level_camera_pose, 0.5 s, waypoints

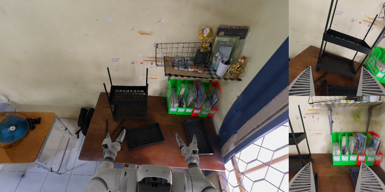R 321 1021 446, 4 32 95, 100 3 -5, 119. L -190 1035 473, 4 36 93, 95 -30 7, 119. Camera 1389, 1 78 62, 100 -2 0
R580755362504532595600503495119 L452759368504536593595470507119

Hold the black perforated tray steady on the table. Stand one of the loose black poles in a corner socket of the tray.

R573769370499539592600501500039 L443772377505546589598479506035
